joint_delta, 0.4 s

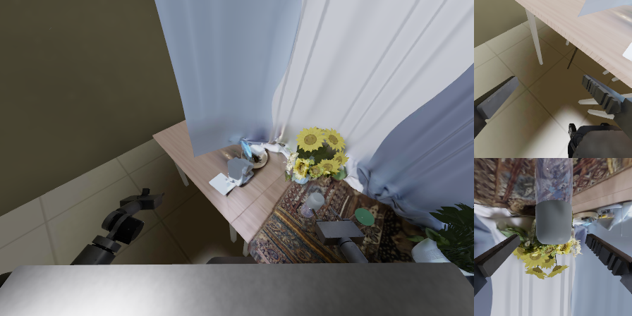R joints 75 -111 99 81 -80 8 57, 377 -391 167, 92 2 -38, -3 100 -1, 78. L joints -79 -91 106 -97 22 43 -26, 493 425 113, 72 0 -70, 2 -100 2, 78. Torso joints 64. Base. Camera 81 1 870, 66 -1 -75, -1 -100 0

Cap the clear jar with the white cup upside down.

R494499498505500502500500 L500500500500500500500499 B500500500
